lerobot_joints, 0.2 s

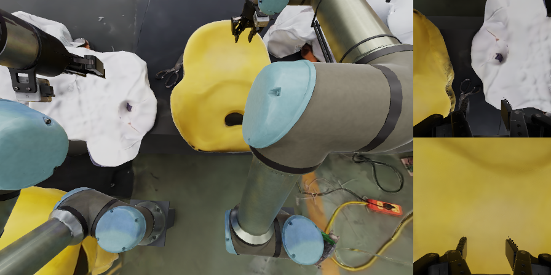R joints 88 -62 70 -105 -84 -15, 723 -109 229, 11 12 -99, -24 97 9, 54. L joints 73 -126 113 -104 -82 -14, 374 315 406, 47 1 -88, 0 100 1, 45. Camera 73 2 750, 36 3 -93, 5 -100 -2
{"right_j1.pos": 88.1, "right_j2.pos": -61.6, "right_j3.pos": 69.9, "right_j4.pos": -105.1, "right_j5.pos": -83.6, "right_j6.pos": -14.5, "right_grip.pos": 62, "left_j1.pos": 73.3, "left_j2.pos": -126.4, "left_j3.pos": 113.1, "left_j4.pos": -104.2, "left_j5.pos": -82.0, "left_j6.pos": -13.9, "left_grip.pos": 52}

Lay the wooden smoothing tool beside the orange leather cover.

{"right_j1.pos": 78.0, "right_j2.pos": -64.1, "right_j3.pos": 73.6, "right_j4.pos": -104.3, "right_j5.pos": -78.5, "right_j6.pos": -30.3, "right_grip.pos": 62, "left_j1.pos": 73.3, "left_j2.pos": -126.4, "left_j3.pos": 113.1, "left_j4.pos": -104.2, "left_j5.pos": -82.0, "left_j6.pos": -13.9, "left_grip.pos": 51}
